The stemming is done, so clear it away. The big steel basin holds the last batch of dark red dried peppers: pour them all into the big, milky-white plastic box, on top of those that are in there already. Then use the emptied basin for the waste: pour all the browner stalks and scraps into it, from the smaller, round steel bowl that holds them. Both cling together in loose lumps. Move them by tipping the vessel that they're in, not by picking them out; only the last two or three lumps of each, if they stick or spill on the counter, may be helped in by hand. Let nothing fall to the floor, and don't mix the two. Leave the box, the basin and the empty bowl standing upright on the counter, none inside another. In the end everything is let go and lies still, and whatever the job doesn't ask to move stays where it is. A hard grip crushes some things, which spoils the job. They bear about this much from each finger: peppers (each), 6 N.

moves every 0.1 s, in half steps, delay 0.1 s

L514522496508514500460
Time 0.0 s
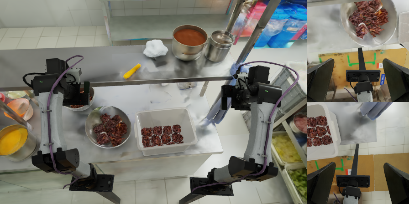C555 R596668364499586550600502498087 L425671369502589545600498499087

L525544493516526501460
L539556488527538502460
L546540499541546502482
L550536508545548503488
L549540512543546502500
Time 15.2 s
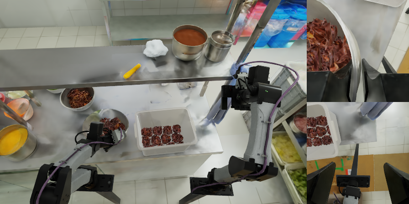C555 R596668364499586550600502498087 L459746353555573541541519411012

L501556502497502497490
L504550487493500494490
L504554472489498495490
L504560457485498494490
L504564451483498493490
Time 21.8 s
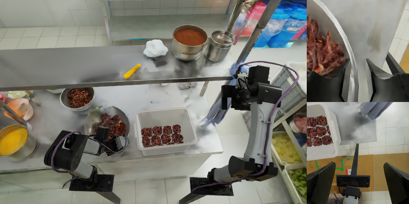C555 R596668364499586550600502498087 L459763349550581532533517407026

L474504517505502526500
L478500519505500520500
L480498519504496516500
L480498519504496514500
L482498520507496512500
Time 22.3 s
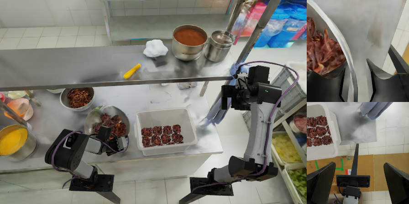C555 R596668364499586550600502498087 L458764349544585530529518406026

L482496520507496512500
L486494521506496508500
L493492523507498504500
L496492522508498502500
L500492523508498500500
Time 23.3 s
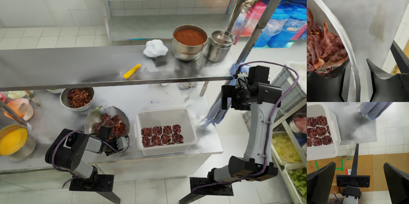C555 R596668364499586550600502498087 L455765349538588530529519406026

L505494510505500497500
L504496507
L504496509
L504496507
L503498505
hold
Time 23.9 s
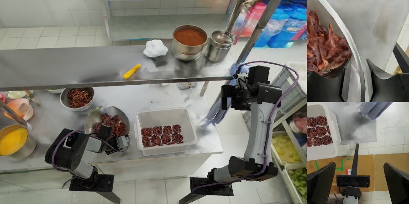C555 R596668364499586550600502498087 L455764351539587532529521407026

hold
hold
hold
L501500496
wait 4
L501500496500502500473
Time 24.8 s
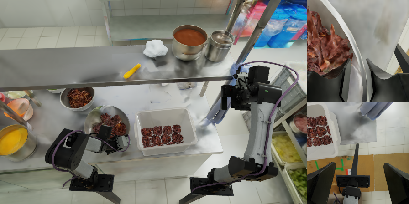C555 R596668364499586550600502498087 L455764351539586532529522407026

L501500496500500500473
L501500496500500500488
L501500498498500499494
L499500498498500499494
L499500498498500499494
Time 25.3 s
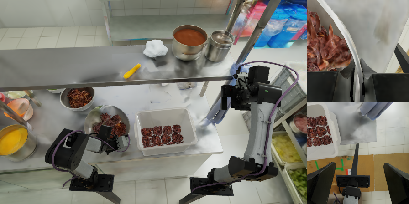C555 R596668364499586550600502498087 L455764351539586532529522407006

L502478494501500496494
L502456492
L504432495507500492494
L502416507513500491494
L505390524524500490494
L509366540534502491494
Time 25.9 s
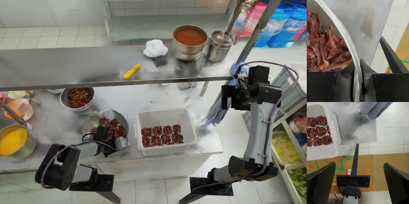C555 R596668364499586550600502498087 L456756342543587525533511406006

L509382561539504495494
L509402584543506496494
L511418605550508500493
L510422615554508501493
L510422615554508501493
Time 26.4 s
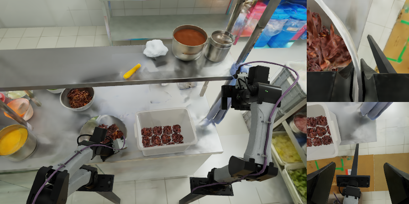C555 R596668364499586550600502498087 L456751335545587520535503407007

L510422615554508501493
L512426614554508499493
L510434609554508499492
L508446594548508499490
L506458579542504500488
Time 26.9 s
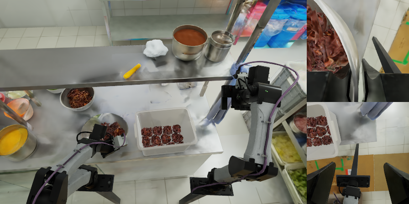C555 R596668364499586550600502498087 L456747340545586525533509406012

L507464569535502500487
L507470560530500498487
L510474553526500495490
L512478545523502494490
L512480537518502495490
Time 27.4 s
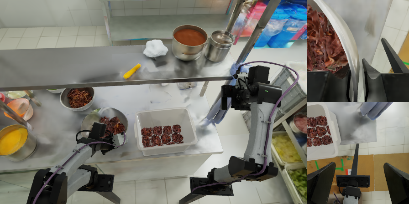C555 R596668364499586550600502498087 L456744345544584532532519407013

L510484530516502496490
L507486525512500495490
L506488521509500496490
L507488519509500496490
L507488519509500496490
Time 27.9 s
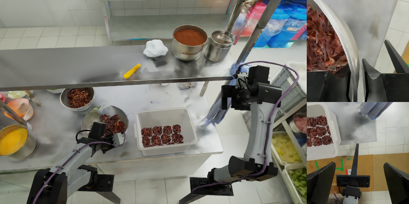C555 R596668364499586550600502498087 L456744347545583534532521408013

L507488519509500496490
L507488519509500496490
L507490519509500496490
L507490519509500496490
L507490519509500496490
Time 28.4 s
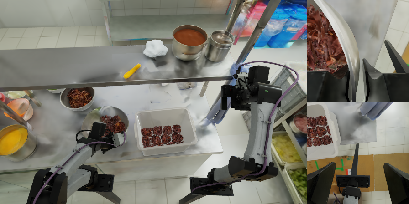C555 R596668364499586550600502498087 L456743347545583534532521408015

L507490519509500496490
L507490519509500496490
L505482512504498495490
L505474504500496494490
L506466493492494491490
L502468480484490489490
L500466465476488489483
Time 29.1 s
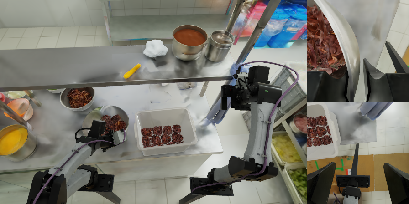C555 R596668364499586550600502498087 L457739348546581536533522408017

L499464454472486490483
L501450446468484487483
L505436441467484484490
L511422441468486482490
L518414439470488483490
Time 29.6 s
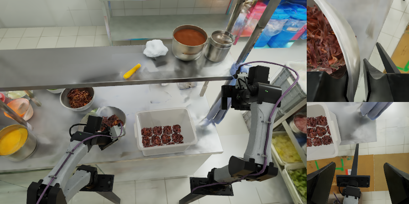C555 R596668364499586550600502498087 L457725345547582533543511410017

L525412435474492482490
L531414430475496484490
L537420423477504485490
L542424421477508485490
L544428421479512487490
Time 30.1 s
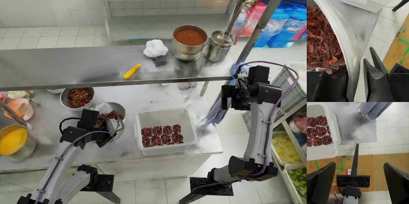C555 R596668364499586550600502498087 L461705341553578533545508411017

L545430424479514487490
L532460441479508492490
L514490460480502496490
L501514475479496500490
L496522478480496503490
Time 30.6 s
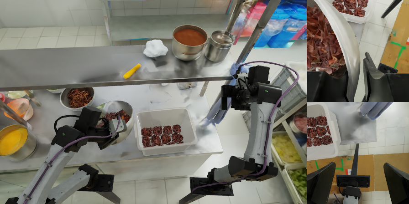C555 R596668364499586550600502498087 L468692333561574527537504407017

L497522480482496503490
L498518485485498502490
L499516489487498500490
L500514492491500502490
L500514494491500502490
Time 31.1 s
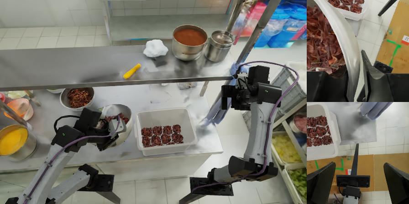C555 R596668364499586550600502498087 L468693331560576525539500408017

L501512496493500502490
L499512496493500502490
L500510494
L499508496
L499508496
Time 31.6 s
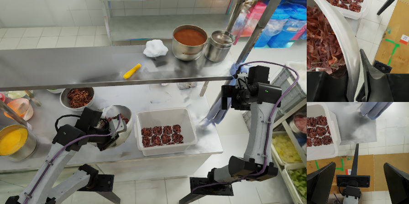C555 R596668364499586550600502498087 L468693331559577524539498408017

L499508496
L499506496
L501504496
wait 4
L502478499494498500490
L506456500484496504490
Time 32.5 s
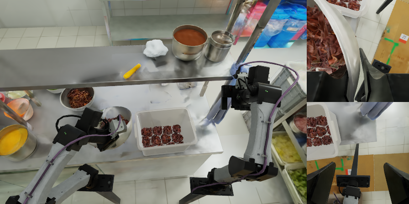C555 R596668364499586550600502498087 L468695331559578522539497408017

L520430510484498504490
L532406520491500502490
L553402534505504497490
L564408546511506497490
L568430545511502497490
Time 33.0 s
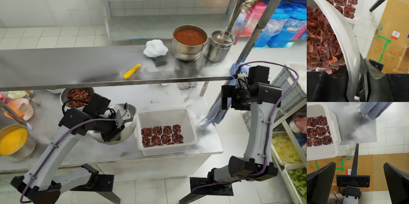C555 R596668364499586550600502498087 L477681336559580514535491407017

L568448545509498496490
L562458543509492498490
L567460542509490496490
L574458545510488493490
L581456544514488489490
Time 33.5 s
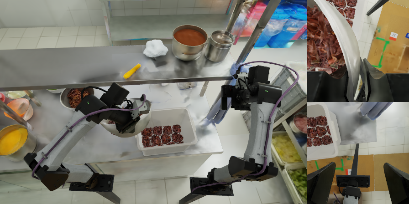C555 R596668364499586550600502498087 L491677341559580510531488406017

L587456538513488485490
L589456530509490482490
L589456524508490481490
L590458512500490479490
L593458502495492476490
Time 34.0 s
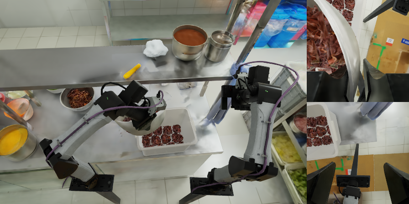C555 R596668364499586550600502498087 L507677343562578507530485406017

L590456497491492472490
L589450487484498468490
L591444474478502462490
L585432466473506459490
L581422459468510453490
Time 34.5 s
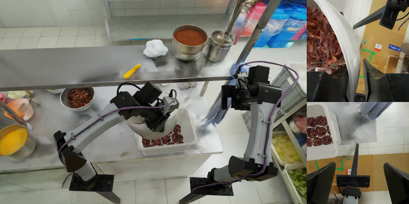C555 R596668364499586550600502498087 L523678340569572498529470409017

L567410455466512453490
L556400450465512450490
L540394449465516450490
L527394450465520448490
L510398457467524449490
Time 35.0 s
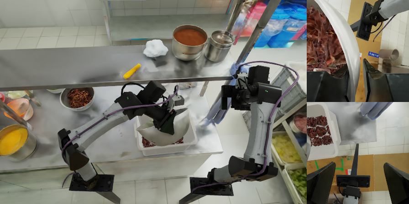C555 R596668364499586550600502498087 L532670334581556482517448416013

L497402466469524449487
L484396477471522448492
L477390470475524445494
L476378455476530441494
L473364444479534437494
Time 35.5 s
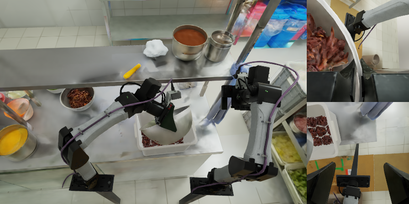C555 R596668364499586550600502498087 L534670337588538472507431428006

L473364442487532444494
L470362452487530446494
L468364461485528446494
L463376485480522448494
L460386503477518451494
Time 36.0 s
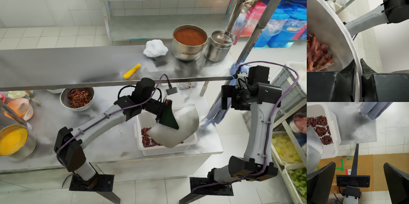C555 R596668364499586550600502498087 L535662338593513465488421440006

L460398515477510456494
L464412525480502461494
L470434531479494465494
L478452539474486469494
L478464548469476472494
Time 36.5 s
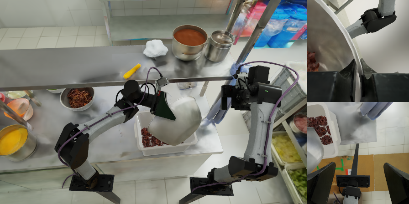C555 R596668364499586550600502498087 L531655343593491464472418450006

L478468554467468471494
L475466557467460470494
L480462563466452467494
L488456563467454470494
L488452561465450469494
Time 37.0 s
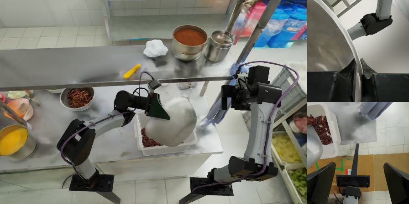C555 R596668364499586550600502498087 L526660347594481472470416455006

L485448558463450468494
L484450556463450470494
L478440548461448468494
L471428542461446463494
L473426534466454465494
